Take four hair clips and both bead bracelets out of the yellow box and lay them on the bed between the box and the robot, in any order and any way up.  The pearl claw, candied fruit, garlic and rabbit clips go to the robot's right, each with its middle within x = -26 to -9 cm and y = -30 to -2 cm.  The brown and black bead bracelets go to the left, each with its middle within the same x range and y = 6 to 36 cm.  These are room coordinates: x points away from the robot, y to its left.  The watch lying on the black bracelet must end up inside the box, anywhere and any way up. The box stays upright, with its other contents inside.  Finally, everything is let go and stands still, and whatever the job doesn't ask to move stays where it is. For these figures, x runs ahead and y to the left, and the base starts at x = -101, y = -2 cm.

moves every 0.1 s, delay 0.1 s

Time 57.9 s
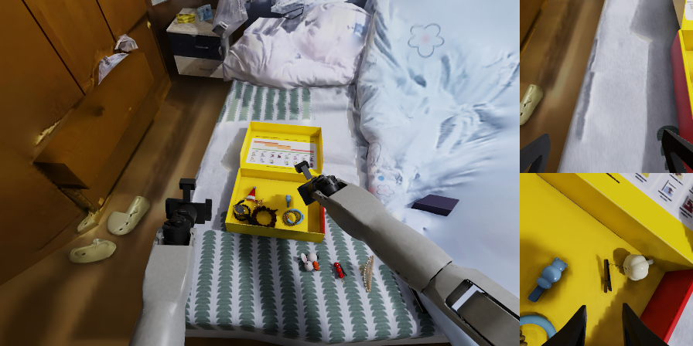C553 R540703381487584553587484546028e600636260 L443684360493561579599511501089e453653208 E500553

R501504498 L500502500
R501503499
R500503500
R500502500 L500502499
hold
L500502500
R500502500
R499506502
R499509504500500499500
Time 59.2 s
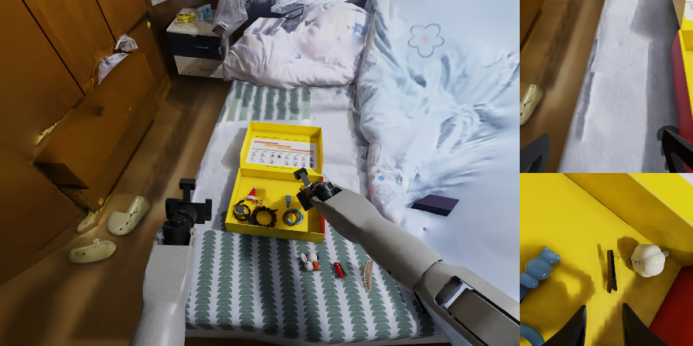C553 R540715383490585551587482546028e595636263 L443684360493561579599511501089e453653208 E500553

R496514517e487495518
R499514515
R498510511
R499508508
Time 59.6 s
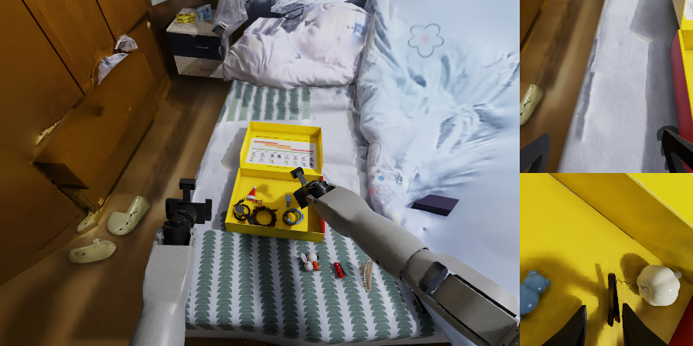C553 R540718389490585552587482545028e591634268 L443684360493561579599511501089e453653208 E500553

R498505503
R498503500
R498503499500500500472
R498503499500500500472
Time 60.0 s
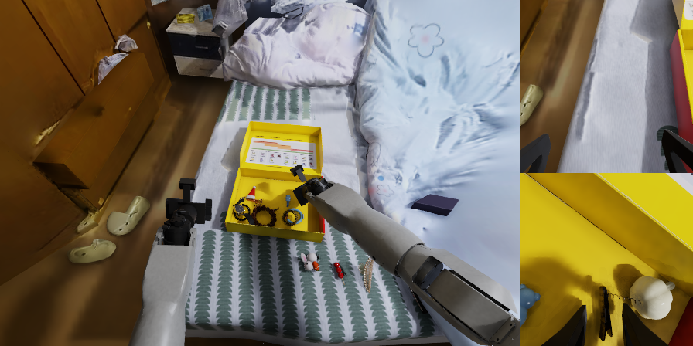C553 R539718390490585552587482545014e589634269 L443684360493561579599511501089e453653208 E500553

R499503500500500500486
R499502500500500500493
R499502500500500500493
R499502500500500500493
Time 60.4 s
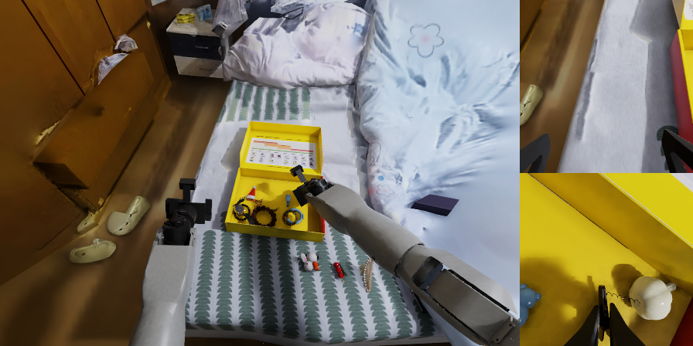C553 R539719390490584553587482545009e589634269 L443684360493561579599511501089e453653208 E500553

R497497500
R495491500
R491477499501500500493
R487464499502500501493
R488456496508499504493
R494456492513499506493e533505478
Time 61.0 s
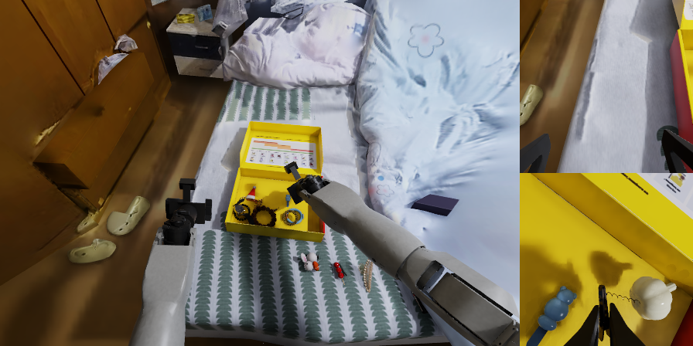C553 R531706388487582556587482546008e592635266 L443684360493561579599511501089e453653208 E500553

R500469487512499507493e533505476 L500502500
R505481486509499505493
R506490491507499503493
R502493494505499502493 L500502500
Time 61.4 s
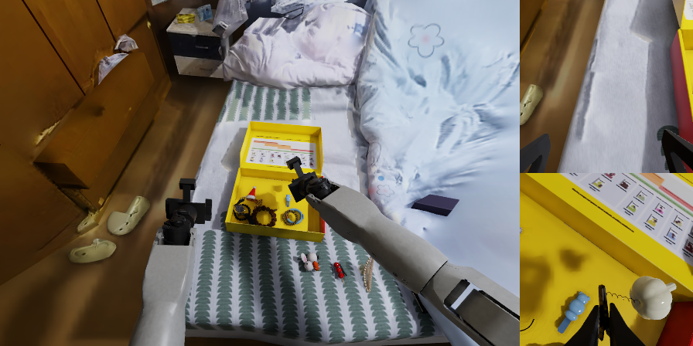C553 R530696383479572566588484545008e601636260 L443684360493561579599511501089e453653208 E500553

R503496499
R503496502
R504497503
R504498502 L500502500
